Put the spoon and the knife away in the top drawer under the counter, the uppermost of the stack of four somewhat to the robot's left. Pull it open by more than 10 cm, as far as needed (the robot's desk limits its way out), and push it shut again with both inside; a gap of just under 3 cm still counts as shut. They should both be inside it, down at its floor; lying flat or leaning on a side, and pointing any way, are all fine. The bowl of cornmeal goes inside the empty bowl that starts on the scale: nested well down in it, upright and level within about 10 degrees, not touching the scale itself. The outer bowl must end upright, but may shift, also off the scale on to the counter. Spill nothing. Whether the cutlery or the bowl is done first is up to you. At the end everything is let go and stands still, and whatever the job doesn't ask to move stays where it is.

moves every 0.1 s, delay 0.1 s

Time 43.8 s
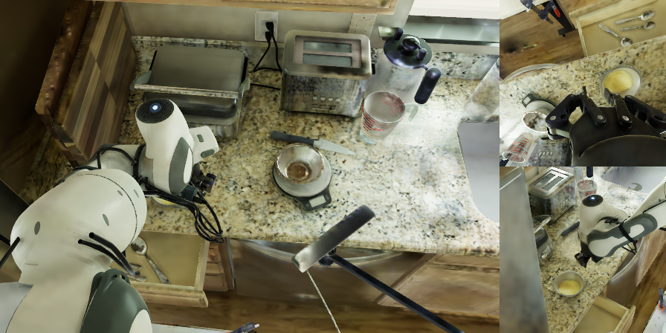C559 R469728373508600504409506542046e452605266

R543491538501528499500
R543494538500528499500
R544499539500528500500
R545501540501529500500
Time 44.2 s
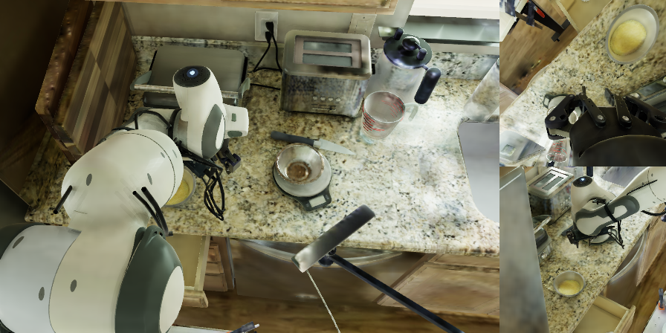C559 R487725389510600502434504575048e459608282

R545505540501529500500
R545507540500528500500
R546508541500528501500
R547507542500528500500
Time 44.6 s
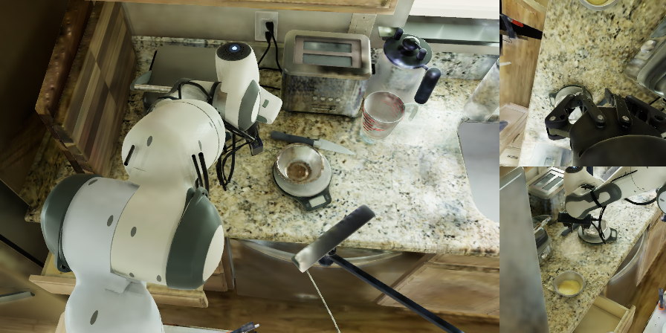C559 R505728405508600501472502596048e469615299

R543508540500526501500
R539510538500525501500
R531517533499520501500
R524522529498516501500
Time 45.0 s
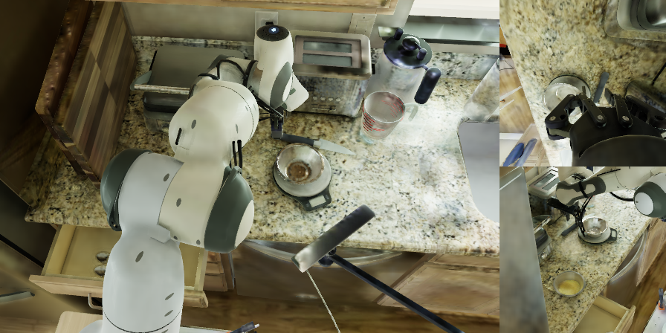C559 R523734421506600499510501600048e478629315

R513526523498511501500
R509526518497507501500
R504520511498504500500
R503513509498503500500
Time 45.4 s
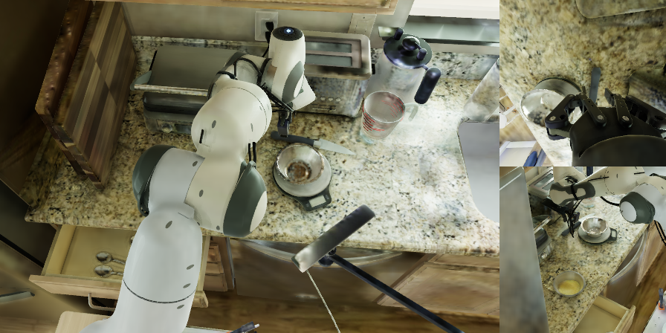C559 R528745430504600495524504597048e482643326

R502504504
R501499502
R501497500
R500497499
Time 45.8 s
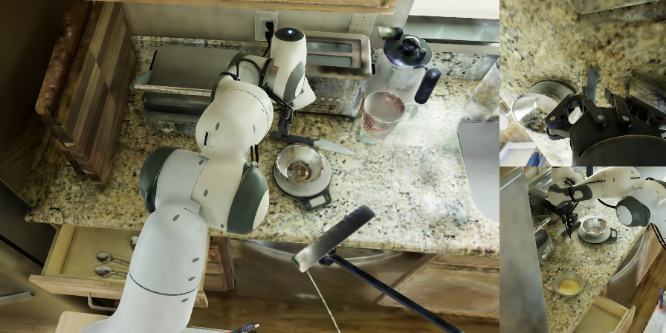C559 R529748432503600494526505597048e483647328

R500497499
R500497499
hold
hold
hold
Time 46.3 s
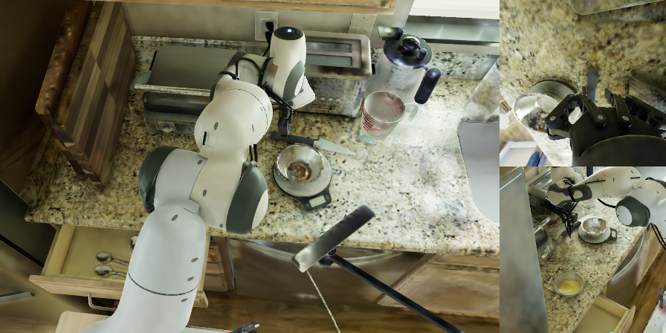C559 R529747432504600494526505597048e483647328

hold
R500512499
R501525498
R501530499
R501524500
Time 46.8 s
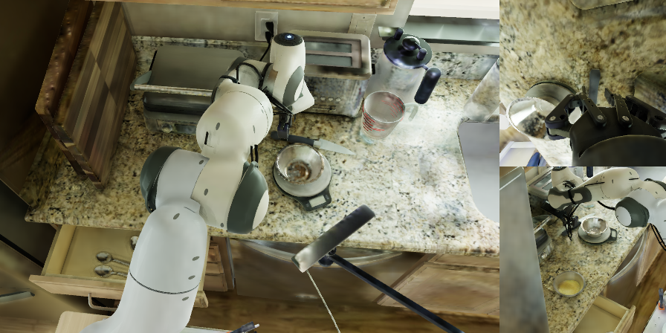C559 R529754431503600493526506596048e483649329

R500508501501500500460
R501501500501500500460
R501499500500500500460
R500500500500500500464
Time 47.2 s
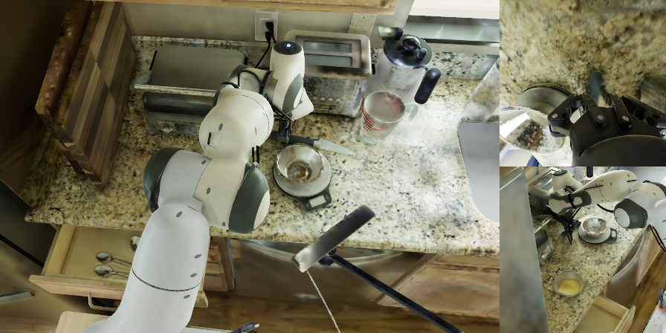C559 R529758431504600494526505596032e484651330

R499500500500500500473
R500500501500500500474
R500500500500500500474
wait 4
R500490500
R500480500
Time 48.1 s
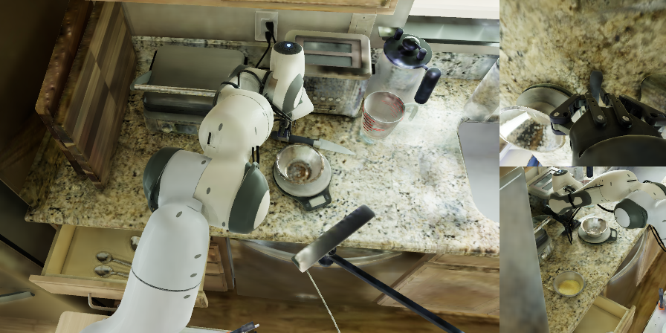C559 R529757431504600494526505596027e484650330

R500465500
R499459499
R499463499
R499470499
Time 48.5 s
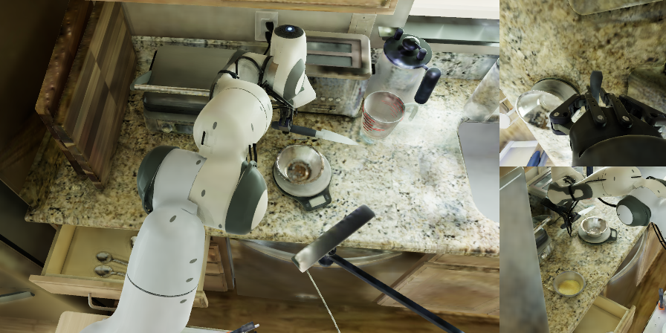C559 R529744431504600494526505596027e483646328

R500480499
R500484500
R499492499
R499497500
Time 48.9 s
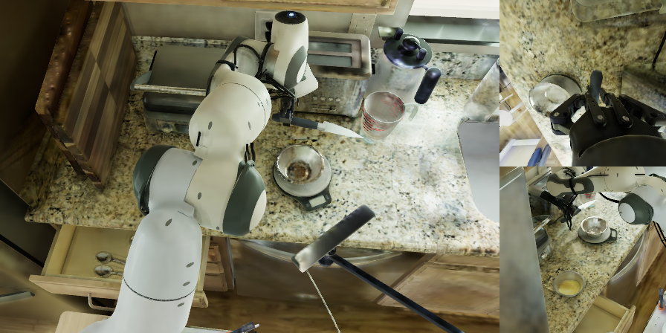C559 R529736431504600494526505596027e482643326

hold
hold
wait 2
R494498491500494500490
R489496482500488500490
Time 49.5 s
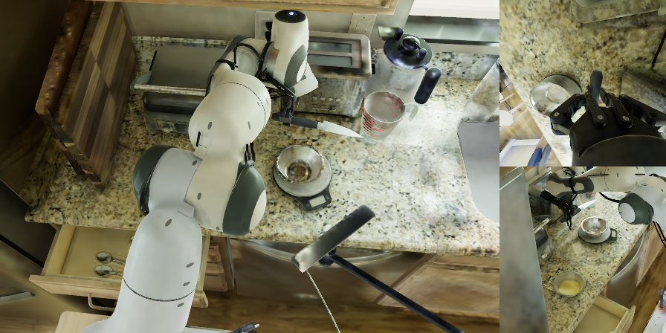C559 R529735431504600494524505597027e481641325

R480492465500480500490
R474491455500474500490
R470491447500471500490
R469491446500469500490
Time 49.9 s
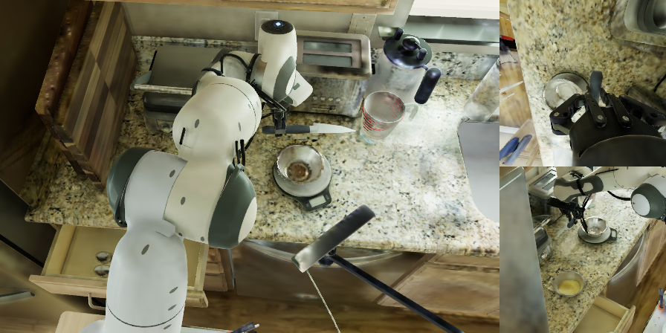C559 R520732417505600494492506599027e477628314

R469491446499469501490
R469491447499469501490
R469493450500469501490
R468494452500469501490
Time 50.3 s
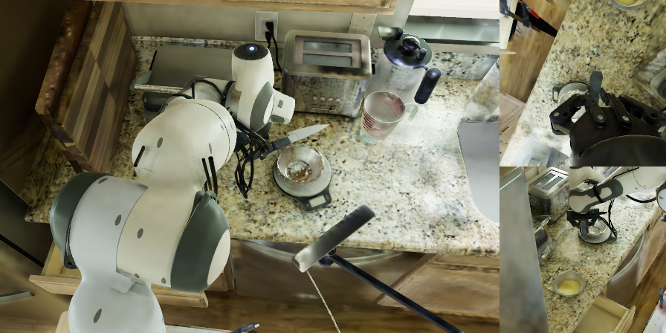C559 R507728395506600495447508585027e468613295

R468497455500469501490
R468498458500469501490
R468500462500469501490
R467501464500468501490
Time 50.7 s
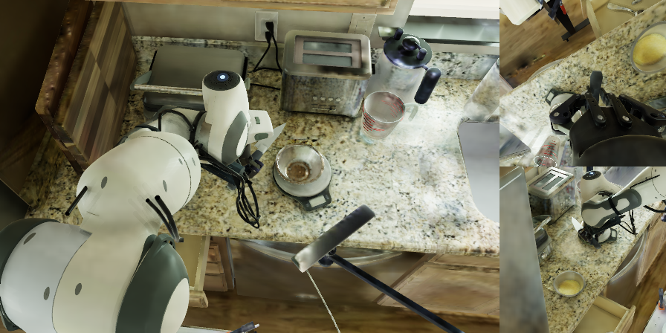C559 R494726377507600497414507551027e459607277

R466503467500468502490
R467505468500469502490
R468506471500469502490
R467507473500469502490
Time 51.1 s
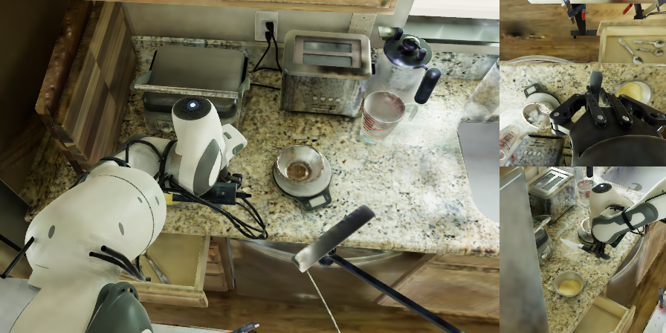C559 R480728364506600499400506505027e452605263

R466508475500469502490
R466509477500469502490
R466511479500469502490
R466511479500469502490
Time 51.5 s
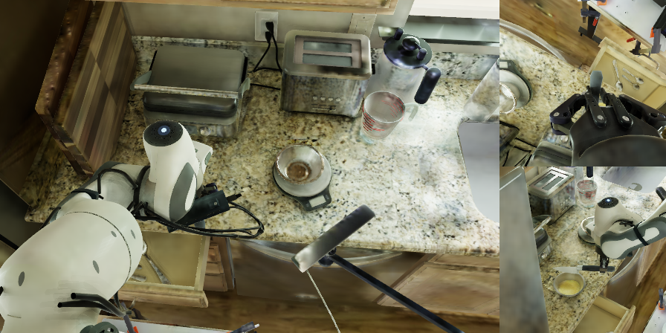C559 R466731354504600500409504458027e450606252

R467511479500469502490
R467511479500469502490
R469513481500471502490
R470516482499474502490
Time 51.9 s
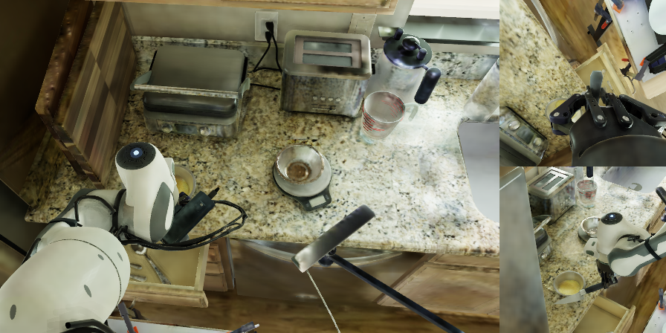C559 R452736345502600500438502421027e452607245

R476521483499478502490
R479526485500481502490
R487535488500486501490
R491540490500490501490
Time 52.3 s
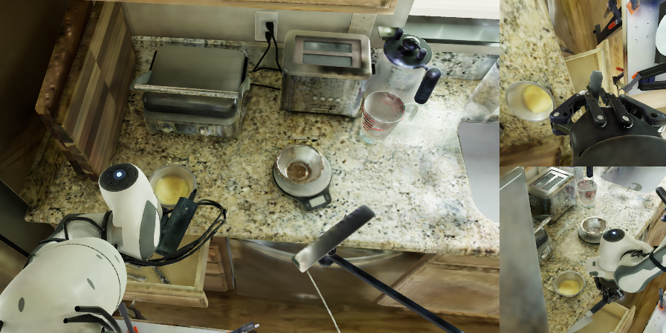C559 R443745338501600500466500406027e455607249

R498545494500495500490
R501548496
R502545497500501500490
R502540498501502500490
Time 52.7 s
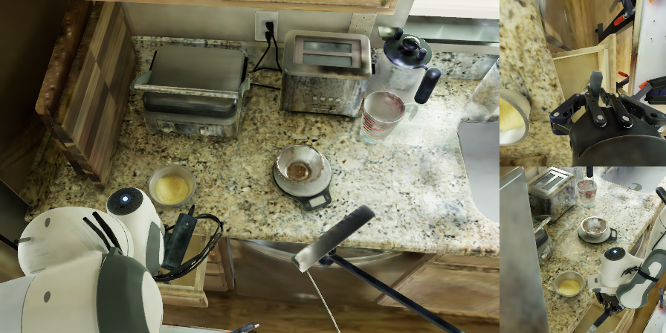C559 R442764335501600499473499404027e453606271

R501533502502511500490
R500531503502519500490
R499528506502523501490
R499526508503526501490
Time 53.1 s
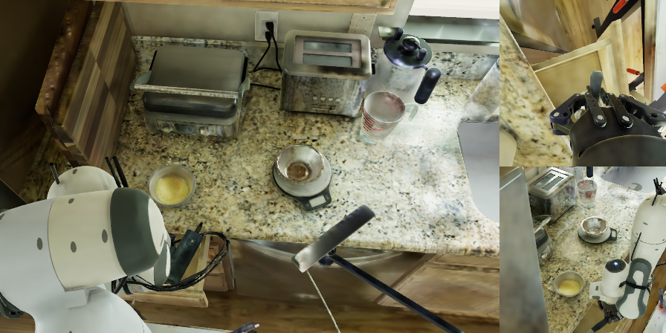C559 R442778336500600501454501411027e450612294

R500526508503527501490
R499527506503526501490
R498525506503524502490
R500521506502522501490
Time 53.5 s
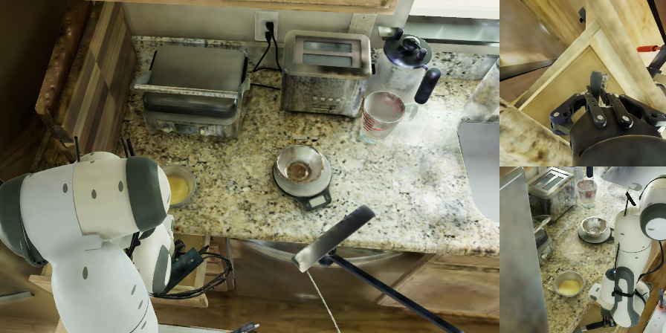C559 R442789338500600505423503436027e448621310

R500515504501516501490
R498510504501511500490
R499505501501505500490
hold
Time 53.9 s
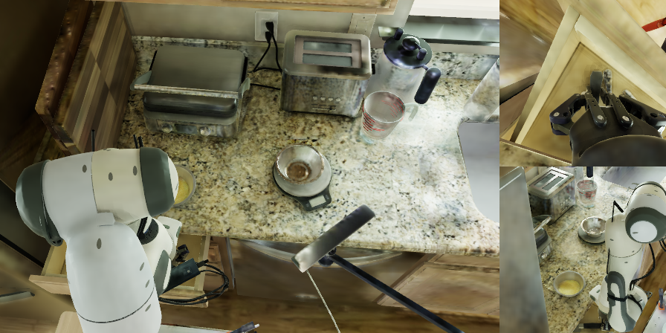C559 R442794340500600506411503454027e449628319

R501499500501500500515
R501499500501500500515
R500499499500500500515
R500500498500500500508
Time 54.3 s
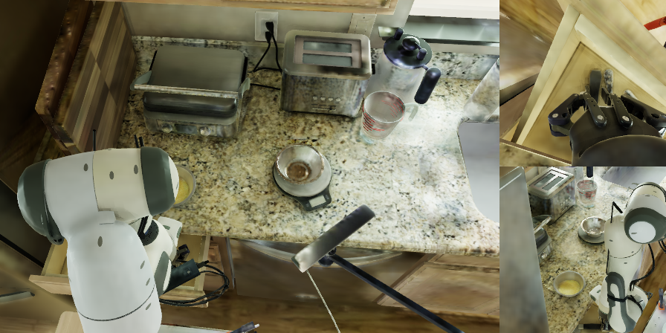C559 R442795340500600507411503454038e449629319

hold
hold
hold
hold
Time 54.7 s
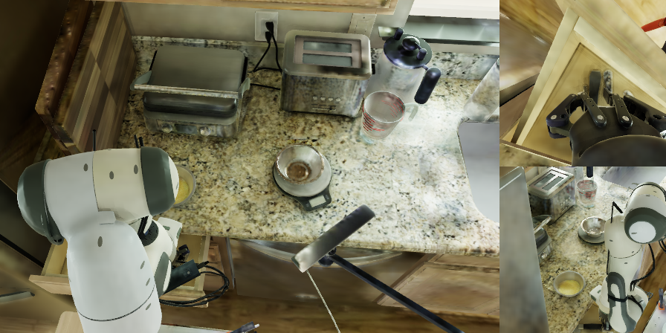C559 R442795340500600507411503454042e448628318

hold
R499489499
R498477499499501500500
R489467495497506501493
R481465493495510502493
R467466489493517504477
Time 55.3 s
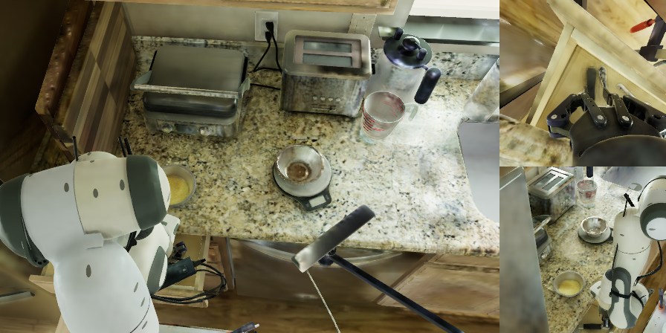C559 R440785339500600505409502459037e448619307

R460464487491524505483
R454466482492522504468
R453470480494517501478
R455479473498511497483
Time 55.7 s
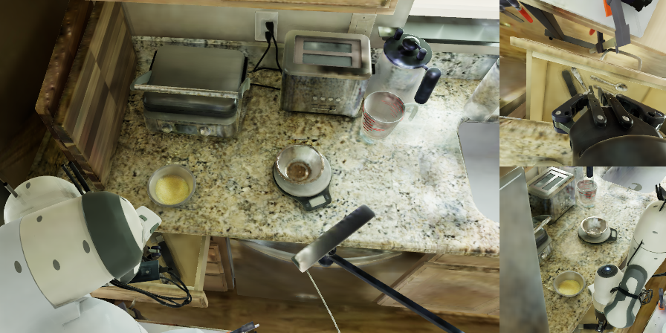C559 R423771333494600495401493489014e445609284

R455483470500506493489
R457489468502500491500
R461492471503497490500
R470500478504499492500
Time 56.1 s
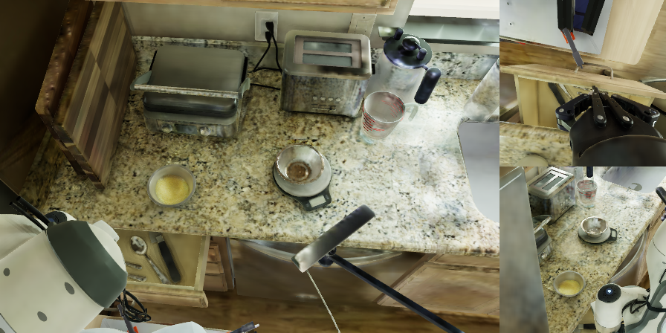C559 R405765321503600496400503494000e444607272

R475504481504501493500
R484518489503504497500
R489528495503507500500
R495533500502508503500
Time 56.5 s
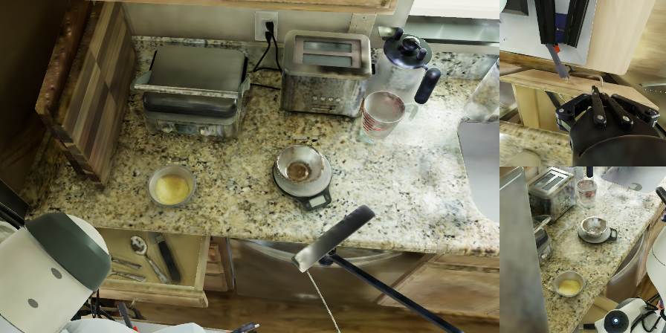C559 R396769314511599502401511498000e440608276

R497531502503508503500
R498520508503505501500
R498511511503503500500
R499503514
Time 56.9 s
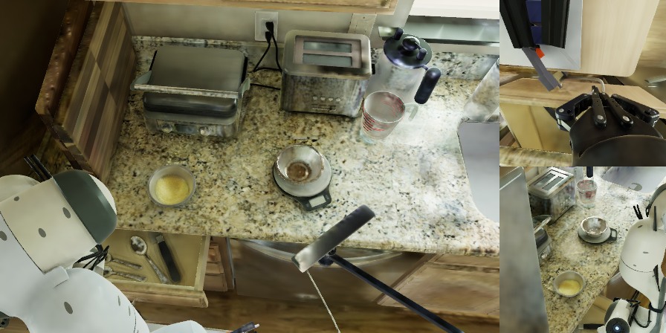C559 R395779315508600504401508508000e435614294

R501501513
R502501519503499500500
R503500528506499500500
R505500540509500500500
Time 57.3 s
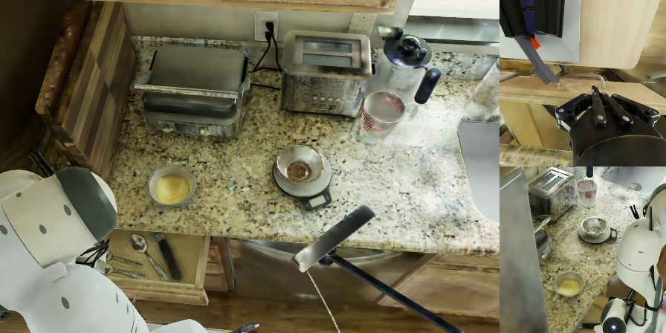C559 R395780320507600506401507508001e435615296

R506500545510500500500
R506500545511500499500
R506500543511499499500
R505500540511499499500
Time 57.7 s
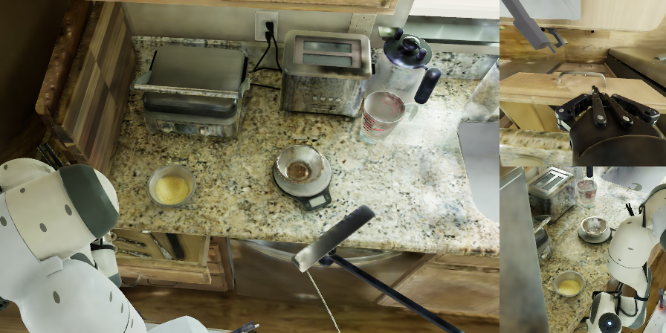C559 R398780336507598520401506508001e434617299

R505500539512500500500
R506500538512500499500
R506499537511499499500
R504499529508500500500
